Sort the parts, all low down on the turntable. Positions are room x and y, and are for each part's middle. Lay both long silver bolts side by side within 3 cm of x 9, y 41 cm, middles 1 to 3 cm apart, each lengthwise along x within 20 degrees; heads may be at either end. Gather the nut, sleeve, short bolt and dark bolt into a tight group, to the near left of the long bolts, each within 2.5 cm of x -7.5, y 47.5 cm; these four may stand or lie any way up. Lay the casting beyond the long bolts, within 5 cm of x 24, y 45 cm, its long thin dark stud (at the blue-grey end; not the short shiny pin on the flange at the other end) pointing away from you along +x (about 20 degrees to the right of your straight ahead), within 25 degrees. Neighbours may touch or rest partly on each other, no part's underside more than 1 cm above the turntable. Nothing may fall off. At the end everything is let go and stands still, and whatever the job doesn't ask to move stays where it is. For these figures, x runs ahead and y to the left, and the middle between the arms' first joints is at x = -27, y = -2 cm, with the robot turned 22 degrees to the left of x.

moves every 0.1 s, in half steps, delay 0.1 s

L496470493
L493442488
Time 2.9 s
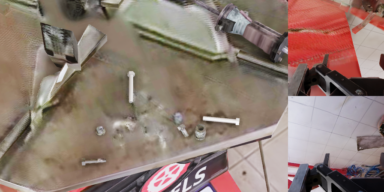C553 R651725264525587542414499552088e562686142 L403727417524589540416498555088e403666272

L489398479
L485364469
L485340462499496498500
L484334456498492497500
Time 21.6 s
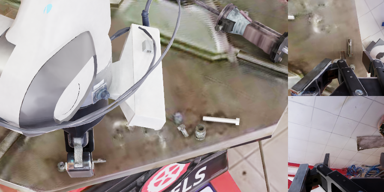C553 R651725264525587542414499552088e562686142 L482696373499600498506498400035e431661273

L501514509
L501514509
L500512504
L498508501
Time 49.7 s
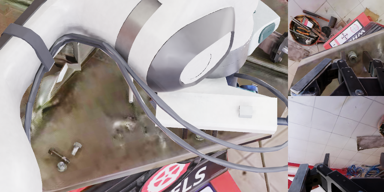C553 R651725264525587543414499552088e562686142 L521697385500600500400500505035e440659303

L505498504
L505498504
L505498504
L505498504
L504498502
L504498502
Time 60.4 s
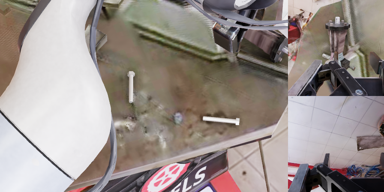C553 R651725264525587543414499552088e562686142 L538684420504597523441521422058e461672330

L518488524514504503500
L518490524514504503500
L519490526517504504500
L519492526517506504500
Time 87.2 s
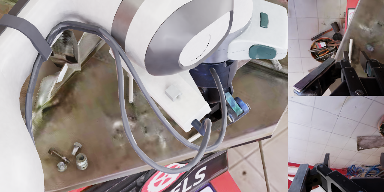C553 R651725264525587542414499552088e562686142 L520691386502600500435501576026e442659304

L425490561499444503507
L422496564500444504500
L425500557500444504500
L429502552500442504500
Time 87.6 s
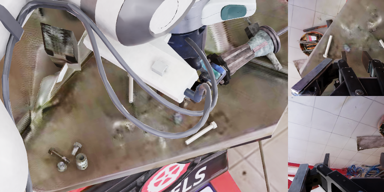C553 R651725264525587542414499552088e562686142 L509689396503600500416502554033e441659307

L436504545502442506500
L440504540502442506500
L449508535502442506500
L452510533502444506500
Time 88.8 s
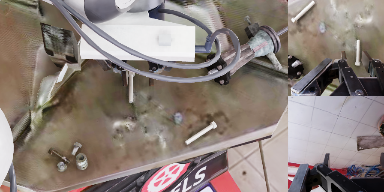C553 R651725264525587542414499552088e562686142 L500694405503600497400503503033e440659309

L476520499506492506500
L475516497506492506500
L476512496506492506500
L475510494506492506500
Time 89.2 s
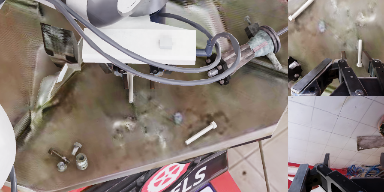C553 R651725264525587542414499552088e562686142 L500697406502600497400503503033e440659309

L475508494506492506500
L475506494508492505500
L475504494508492505500
L475504494508492505500
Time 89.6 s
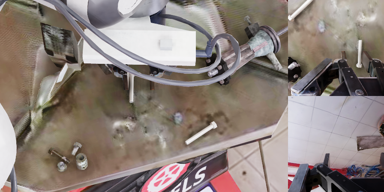C553 R651725264525587542414499552088e562686142 L500697406503600497400503502033e440659309

L476504492506494506500
L480506491503496505500
L487506494
L494506499
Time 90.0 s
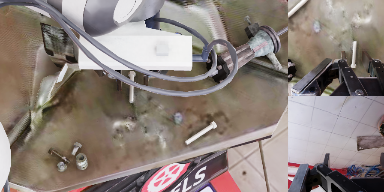C553 R651725264525587542414499552088e562686142 L497697405500600500400500499033e439659306

L499506503
L503504505
L503500505
L503498505
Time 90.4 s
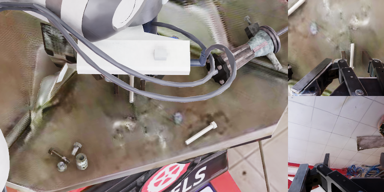C553 R651725264525587542414499552088e562686142 L496698405500600500400500499033e439659305

L505498504
L505498504
L505498504
L505498504
L505498504
L505498504
L505498504500500500467
L505498504500500500467
L504500502500500500469
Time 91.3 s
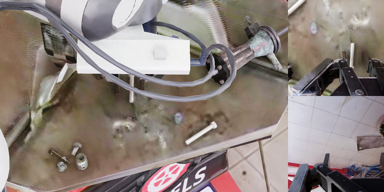C553 R651725264525587542414499552088e562686142 L497698405500600500400500499016e439659305

L503500501500500500484
L503500501500500500492
L502500499498500501492
L502500499498500501492
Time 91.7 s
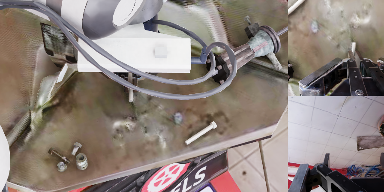C553 R651725264525587542414499552088e562686142 L497698405500600500400500499008e439659306

hold
hold
L497500495
L497500495
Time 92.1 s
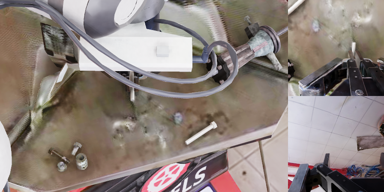C553 R651725264525587542414499552088e562686142 L497698406500600500400500499008e439659306

L494484494500506500492
L494468494500510500492
L507456489500526500492
L518452484500540500492
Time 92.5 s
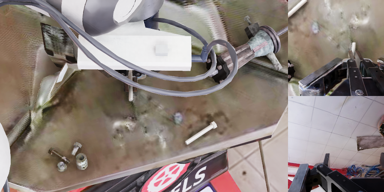C553 R651725264525587542414499552088e562686142 L497695404500600500400500502008e439659306

L539462475502550499492
L555472467502554499492
L564486462500556500492
L564492459500556500492
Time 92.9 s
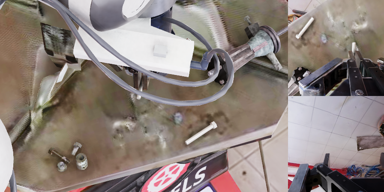C553 R651725264525587542414499552088e562686142 L503690399500600500403500526008e440659307

L557498464500556500492
L551500468500558500492
L541502474500558500492
L536502478500558500492
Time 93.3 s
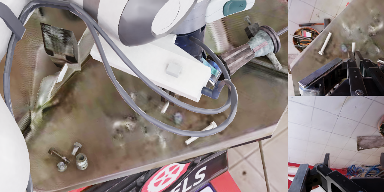C553 R651725264525587542414499552088e562686142 L511690394500600500412500548008e442659307

L531504482500556500492
L528506485502556499492
L521512489502552499492
L516518492502546499492
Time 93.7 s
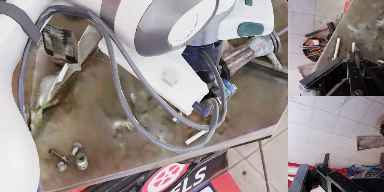C553 R651725264525587542414499552088e562686142 L517691390500600499430500571008e442659307

L511524498502532499492
L506528501502520499492
L504528502503512498492
L501526502503508498492
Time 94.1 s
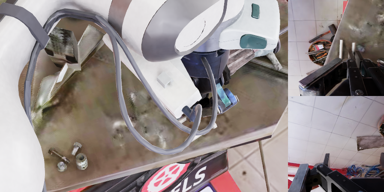C553 R651725264525587542414499552088e562686142 L518693390499600499438500579008e443659307

L500526500503508498492
L499522498503506498492
L499520498503506498492
L496518498505506497492
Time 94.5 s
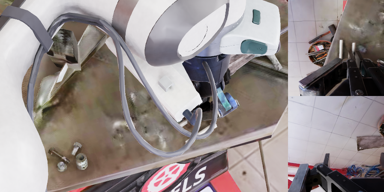C553 R651725264525587542414499552088e562686142 L518696390499600498439501579008e443659307

L496516498505506497492
L495512496505506497492
L494508494503506498492
L494506494505506497492
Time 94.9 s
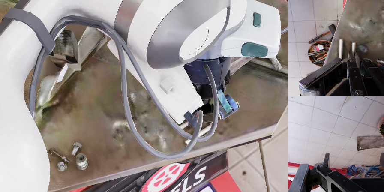C553 R651725264525587542414499552088e562686142 L519697390499600498439501579008e443659307

L494504494505506497492
L491506494
L489506490
L490506492
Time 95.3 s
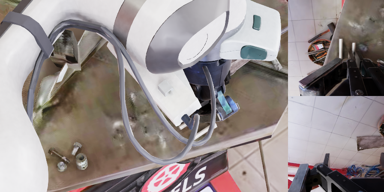C553 R651725264525587542414499552088e562686142 L519697391500600501441499581008e442659305

L496504493
L502504496
L506502498
L507500500
